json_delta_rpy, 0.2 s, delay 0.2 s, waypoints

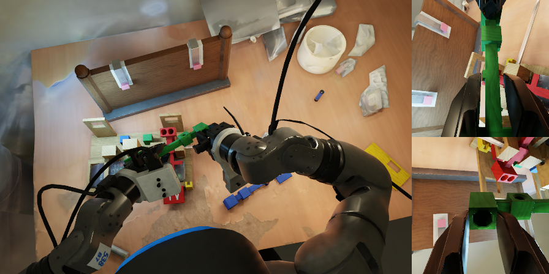R 283 -96 142, 67 18 -72, -16 98 10, 22. L 278 -11 137, 50 -72 -49, -74 -5 -67, 20. Camera 90 -14 687, 32 -14 -94, -40 -92 0

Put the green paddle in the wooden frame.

{"right": {"position": {"x": -0.5, "y": -0.2, "z": 0.6}, "rotation": {"roll": 0.0, "pitch": 0.1, "yaw": 0.1}, "grip": 0.00}, "left": {"position": {"x": 0.6, "y": -0.6, "z": 1.2}, "rotation": {"roll": -0.4, "pitch": -0.8, "yaw": -0.1}, "grip": 0.00}}
